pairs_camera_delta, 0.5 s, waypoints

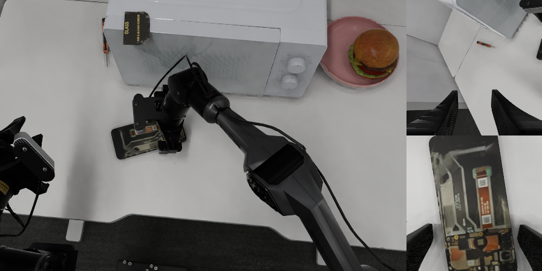R -100 -12 988, -31 39 87, -12 -92 37, 100. L -312 -7 722, 4 -66 75, 43 69 58, 38. Camera 942, 0 -34 -94

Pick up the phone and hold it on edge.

R: position x=+0 y=+0 z=+0 rotation rx=+0.0 ry=+0.0 rz=+0.1 grip=-29 | L: position x=+1 y=-2 z=+0 rotation rx=+0.1 ry=+0.7 rz=-0.5 grip=-1
